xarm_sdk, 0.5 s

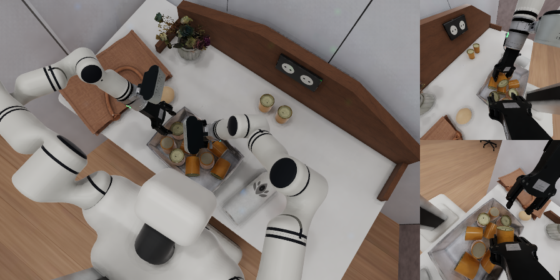R 287 155 119, -6 45 -89, 74 62 26, 51. L 261 237 170, 19 -46 -87, -88 -46 5, 60. Camera 76 -66 1118, 22 17 -96, 59 -81 -1
right.set_servo_cartesian([286.9, 155.4, 119.0, 163.7, -21.7, 135.8])
right.set_gripper_position(694)
left.set_servo_cartesian([260.6, 237.0, 170.1, 176.4, -29.8, -60.5])
left.set_gripper_position(821)

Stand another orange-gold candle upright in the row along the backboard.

right.set_servo_cartesian([315.0, 99.6, 123.6, 159.9, -36.7, 120.3])
right.set_gripper_position(511)
left.set_servo_cartesian([253.0, 206.4, 176.9, 165.8, -44.9, -39.9])
left.set_gripper_position(833)
